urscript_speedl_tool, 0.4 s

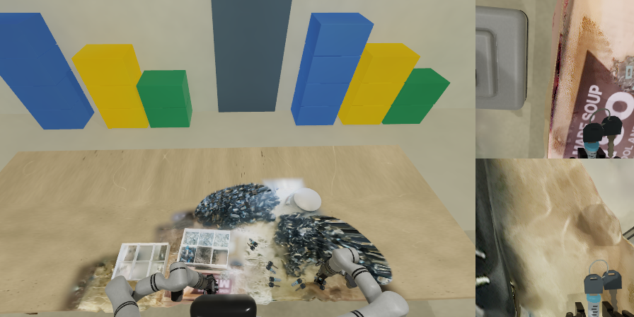R 398 1191 321, -6 100 4, -51 0 -86, 25. L -92 1175 276, 35 93 8, -13 -4 99, 13. Camera 1208, 1 73 68, 100 -1 0

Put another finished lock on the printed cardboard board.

speedl(in_tool([0.003, -0.002, 0.005, 0.00, 0.01, 0.01]), a=5) # right
rq_move(255) # right
speedl(in_tool([0.000, 0.000, 0.000, 0.00, 0.00, 0.00]), a=5) # left
rq_move(255) # left
